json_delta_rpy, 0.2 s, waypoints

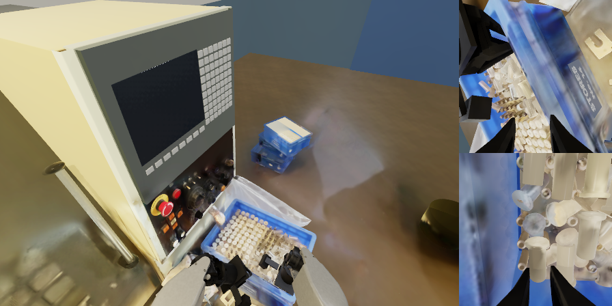R 474 -110 135, 4 14 -99, 86 -50 -4, 18. L 469 23 227, 21 -59 -78, -33 71 -62, 31. Base. Camera 155 61 1049, 76 1 -65, -1 -100 -3

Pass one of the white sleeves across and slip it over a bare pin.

{"right": {"position": {"x": -1.7, "y": 3.7, "z": -6.9}, "rotation": {"roll": 0.0, "pitch": 0.0, "yaw": 0.3}, "grip": 0.22}, "left": {"grip": 0.35}, "base": {"forward": 0.0, "left": -0.1, "turn_left": 0.0}}
